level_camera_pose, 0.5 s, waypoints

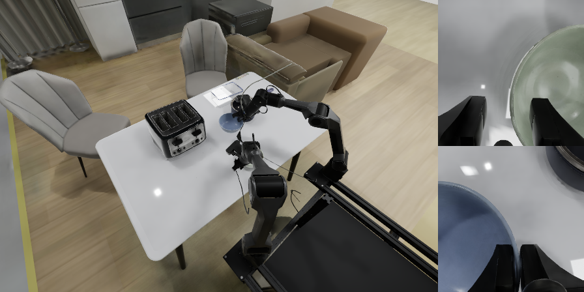R 122 759 765, -31 91 27, 89 18 41, 3. L 123 829 530, -2 95 31, 74 -20 64, 33. Camera 893, 0 79 61, 100 0 0
R531690441469591527589518541003 L531707382498595531574480564033

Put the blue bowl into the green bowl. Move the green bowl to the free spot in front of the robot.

R539690428467591525586518547000 L531696375496593537578479559073
